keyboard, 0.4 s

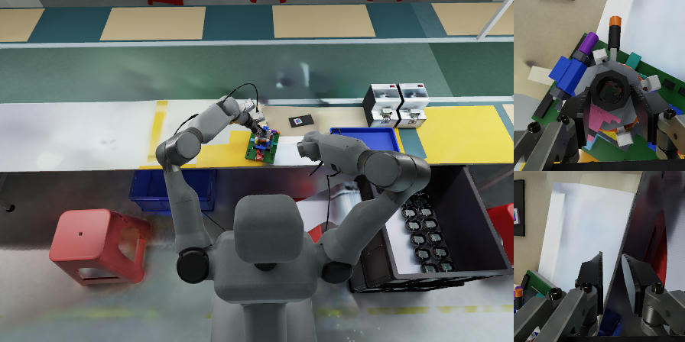R 252 1085 674, 14 90 41, 26 37 -89, 20. L 26 1139 831, 48 86 19, 36 1 -93, 34. Camera 1257, 0 88 47, 100 0 0

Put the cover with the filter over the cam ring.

R> x1 L> a1 r2 s2 e3 x16
